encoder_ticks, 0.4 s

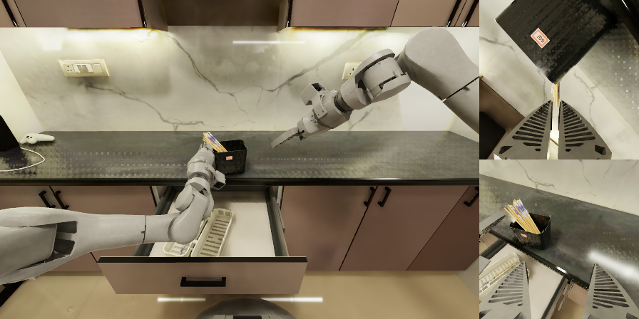R joints -4 -55 -41 -103 113 -74 -38, 510 -146 213, 61 34 -72, 49 -87 0, 119. L joints 17 43 93 -100 93 63 -46, 595 170 155, 100 8 4, -3 69 -72, 12. Base. Camera -121 24 503, 86 0 -50, 1 -100 0
2006,1427,1585,876,3334,1202,1616,119,2247,2539,3106,908,3105,2767,1527,12,0,0,2048

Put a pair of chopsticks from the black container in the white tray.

2006,1427,1585,876,3334,1202,1616,119,2242,2519,3090,950,3054,2747,1568,12,0,0,2048
